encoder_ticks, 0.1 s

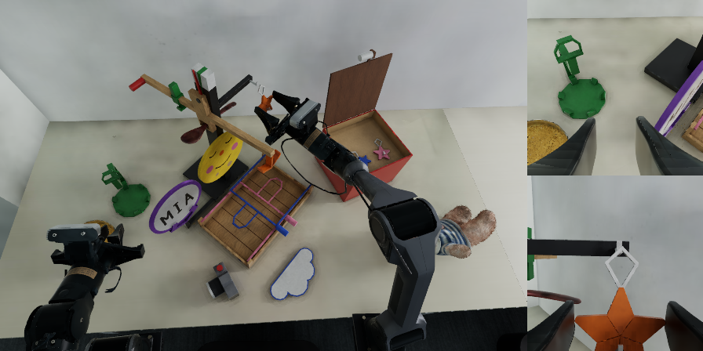R joints 15 117 -77 -41 -56 33, 523 -56 309, 69 71 16, 72 -69 0, 60. L joints 1 32 -32 -1 36 1, 226 296 270, 83 1 -56, 0 -100 -1, 24. Camera -3 4 895, 48 -5 -88, -7 -100 2
2224,3374,1170,1579,1406,2427,60,2056,2408,1689,2031,2455,2061,24

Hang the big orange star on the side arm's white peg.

2224,3373,1156,1575,1400,2431,49,2056,2408,1689,2031,2455,2061,24
